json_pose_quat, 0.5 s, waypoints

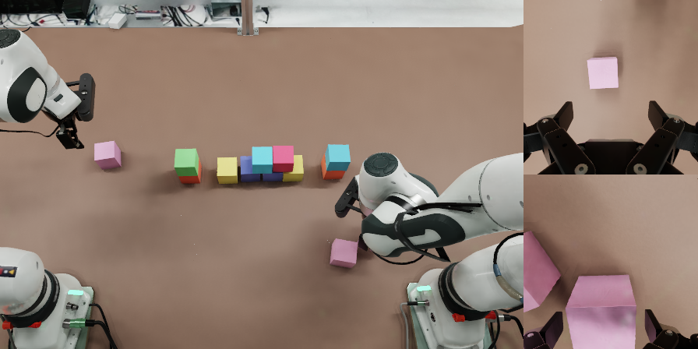R 160 -354 44, -15 -21 -97, 81 -58 0, 87. L 414 460 187, -1 -3 -100, -99 -11 1, 88. Camera -147 -18 1094, 43 -2 -90, -2 -100 1
{"right": {"position": [0.160, -0.354, 0.044], "rotation": [0.059, 0.883, 0.452, -0.116], "gripper": 0.087}, "left": {"position": [0.414, 0.460, 0.187], "rotation": [0.012, 0.746, -0.666, 0.007], "gripper": 0.088}}

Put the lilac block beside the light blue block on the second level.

{"right": {"position": [0.170, -0.339, 0.064], "rotation": [0.064, 0.878, 0.458, -0.126], "gripper": 0.018}, "left": {"position": [0.447, 0.629, 0.167], "rotation": [-0.001, 0.791, -0.612, 0.000]}}
